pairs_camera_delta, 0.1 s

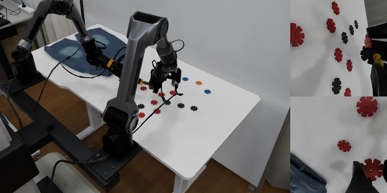R 34 -57 1144, -27 36 90, -14 91 -40, 30. L -34 -70 1141, 86 50 6, 26 -34 -90, 2. Camera 794, 0 -76 -66

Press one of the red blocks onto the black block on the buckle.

R: position x=-5 y=-1 z=-1 rotation rx=+0.0 ry=-0.5 rz=-1.6 grip=-30 | L: position x=+0 y=+0 z=+0 rotation rx=+0.0 ry=+0.0 rz=-0.1 grip=-2
